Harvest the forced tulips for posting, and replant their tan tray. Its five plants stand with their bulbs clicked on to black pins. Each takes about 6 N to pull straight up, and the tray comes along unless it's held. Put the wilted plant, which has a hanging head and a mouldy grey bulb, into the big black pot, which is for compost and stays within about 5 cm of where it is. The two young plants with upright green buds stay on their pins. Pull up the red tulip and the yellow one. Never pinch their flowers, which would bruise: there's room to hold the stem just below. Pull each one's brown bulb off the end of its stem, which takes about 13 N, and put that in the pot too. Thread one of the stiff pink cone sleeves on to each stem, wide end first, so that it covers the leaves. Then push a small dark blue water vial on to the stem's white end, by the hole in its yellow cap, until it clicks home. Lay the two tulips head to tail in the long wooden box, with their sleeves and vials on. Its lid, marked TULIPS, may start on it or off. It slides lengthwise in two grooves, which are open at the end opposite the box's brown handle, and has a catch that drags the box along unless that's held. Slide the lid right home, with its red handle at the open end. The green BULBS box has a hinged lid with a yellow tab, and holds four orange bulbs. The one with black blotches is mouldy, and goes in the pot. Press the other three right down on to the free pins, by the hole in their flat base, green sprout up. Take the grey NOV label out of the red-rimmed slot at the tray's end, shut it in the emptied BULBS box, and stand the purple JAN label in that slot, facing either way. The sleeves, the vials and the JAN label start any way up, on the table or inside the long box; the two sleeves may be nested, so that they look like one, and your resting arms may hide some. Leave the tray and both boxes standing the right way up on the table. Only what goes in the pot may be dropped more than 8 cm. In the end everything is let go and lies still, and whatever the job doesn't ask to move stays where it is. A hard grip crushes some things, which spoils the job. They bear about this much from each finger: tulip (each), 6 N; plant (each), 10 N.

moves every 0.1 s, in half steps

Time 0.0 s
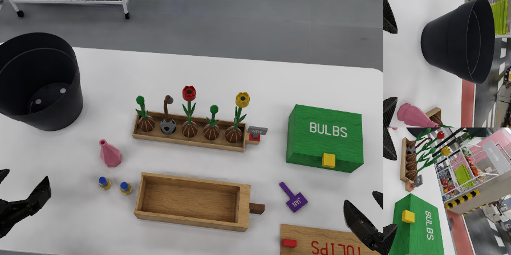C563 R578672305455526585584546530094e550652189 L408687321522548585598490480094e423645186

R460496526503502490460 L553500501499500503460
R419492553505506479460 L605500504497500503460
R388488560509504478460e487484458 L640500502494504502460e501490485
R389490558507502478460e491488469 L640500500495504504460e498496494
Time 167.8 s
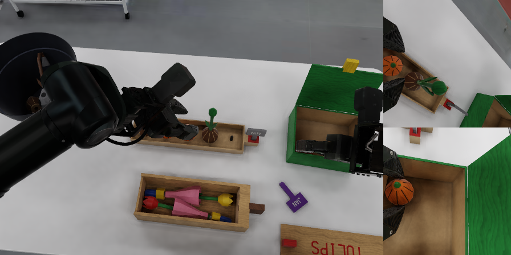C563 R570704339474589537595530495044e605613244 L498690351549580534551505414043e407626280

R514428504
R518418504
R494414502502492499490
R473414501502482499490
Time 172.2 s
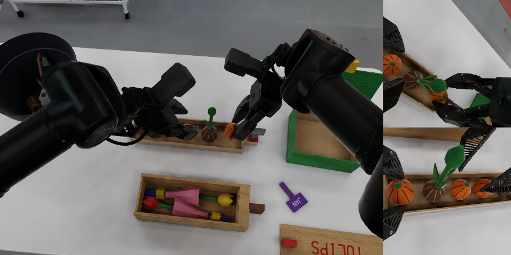C563 R523701348458589482516527595044e562607283 L498690351549580534551505414043e407626280

R499520492
R499520492
R499520492
R499520490
R499520490
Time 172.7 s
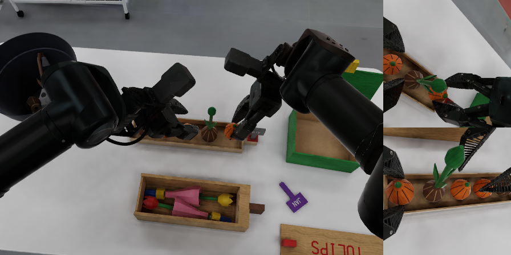C563 R523701348458589482516527595044e562607283 L498690351549580534551505414043e407626280

R499520490
R499520490
R499520492
R499520492
R499520490
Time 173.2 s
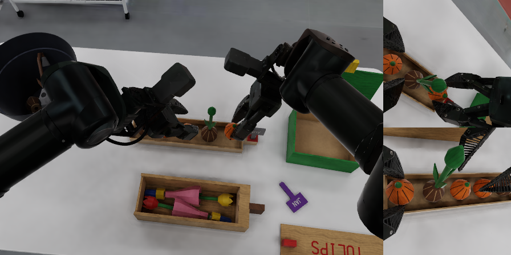C563 R523701348458589482516527595044e562607283 L498690351549580534551505414043e407626280

R499520490
R501520489
R501520489
R501518489
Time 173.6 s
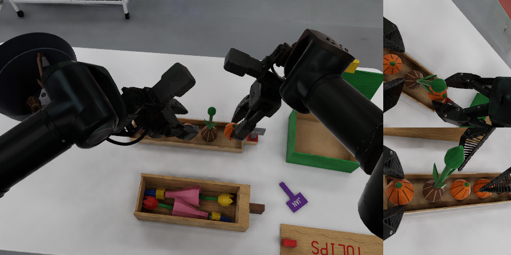C563 R523701348458589482516527595044e562607283 L498690351549580534551505414043e407626280

R499506492500498500490
R498492494499498503490
R498494494
R497496499
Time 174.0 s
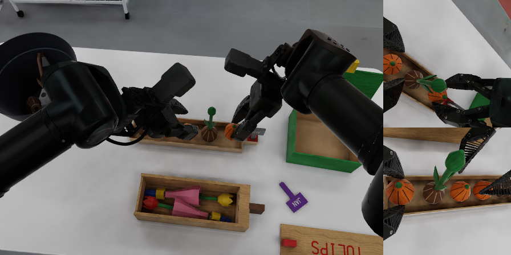C563 R523700347458589481515527595044e563606283 L498690351549580534551505414043e407626280

hold
R496498499
R495498498
R495498498
hold
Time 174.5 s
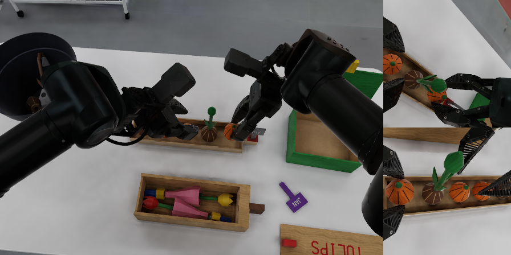C563 R522700347458589481515527595044e563607283 L498690351549580534551505414043e407626280

hold
hold
R500506500
R500512500
R499514498
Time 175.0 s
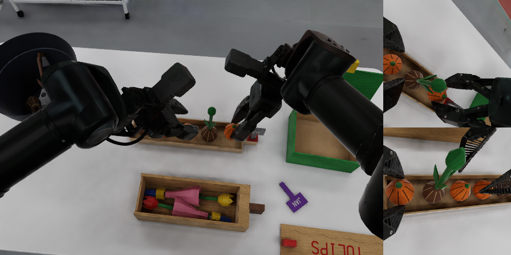C563 R523701348457589481515527595044e562607283 L498690351549580534551505414043e407626280

R499514496
R499516498
R500516500
R499510498
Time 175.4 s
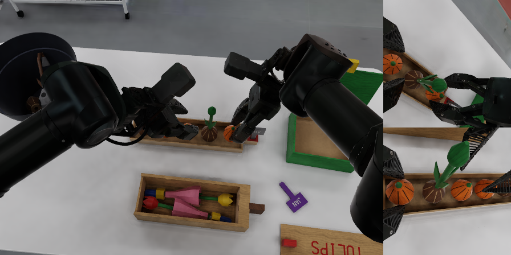C563 R522703347457588481515527595044e560608283 L498690351549580534551505414043e407626280

R499506498
R500504500
hold
hold
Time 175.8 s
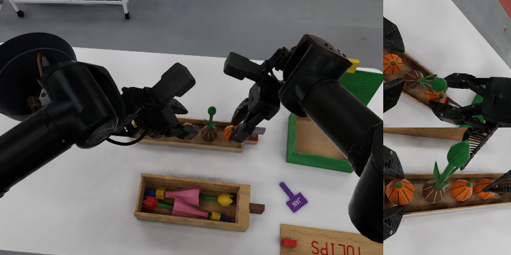C563 R522704348457588481515527595044e560609283 L498690351549580534551505414043e407626280

R501504497
hold
hold
hold
hold
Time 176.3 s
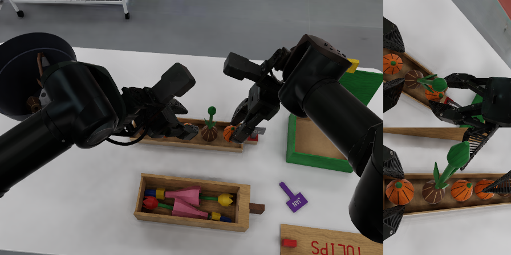C563 R522704347457589481515527595044e560609283 L498690351549580534551505414043e407626280

R501500497499500498514
R501498497499500498506
hold
hold
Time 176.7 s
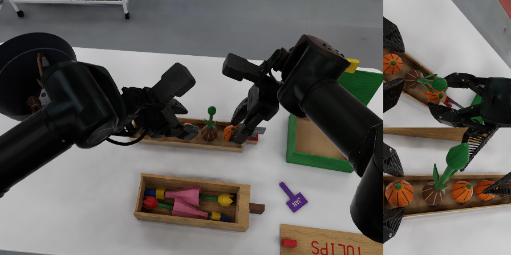C563 R522704347458589481515527595050e562608282 L498690351549580534551505414043e407626280

R501484502507500502500
R501470504515500506500
R499466504524500509500
R495474504529502509500
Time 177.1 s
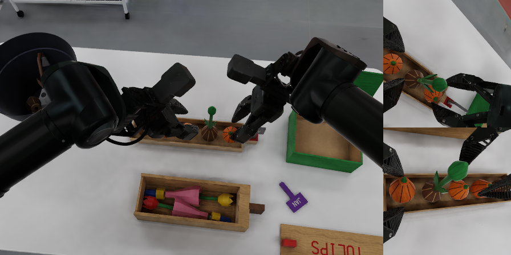C563 R522700348455589494515515598050e575606279 L498690351549580534551505414043e407626280

R493480498529500511500
R492482496529500511500
R494488496517500507500
R494492496
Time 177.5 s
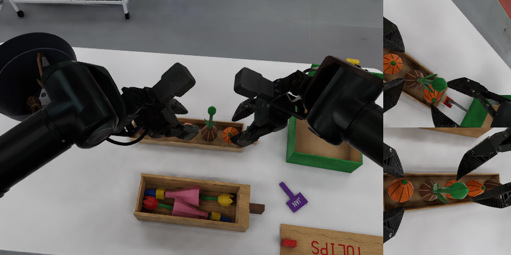C563 R522698348451587508515500599050e586606272 L498690351549580534551505414043e407626280

R496494501501500502479
R499494503500500500478
R499494503500500500484
R499496503500500500493
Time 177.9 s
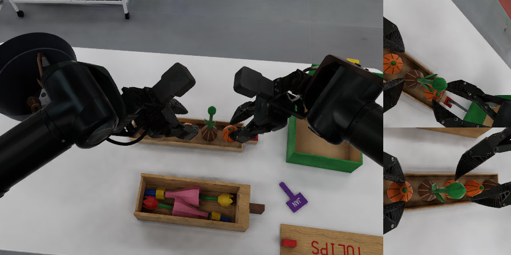C563 R522697348451587508515500599030e586606272 L498690351549580534551505414043e407626280

hold
hold
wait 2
R500508500
R500514500
